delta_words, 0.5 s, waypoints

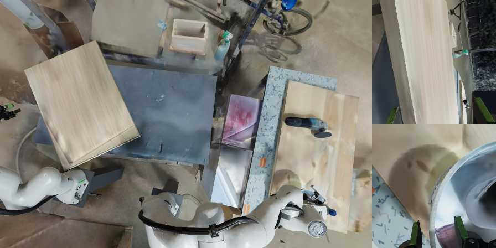R 611 1109 -255, 29 95 15, 73 -11 -68, 44. L -1041 1140 260, 78 30 55, 28 -95 13, 87. Camera 1287, 0 99 14, 100 0 0

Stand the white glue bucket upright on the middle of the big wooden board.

R right 4 down 16 away 2 ccw 1 close 44 L up 1 tipaway 0 open 1
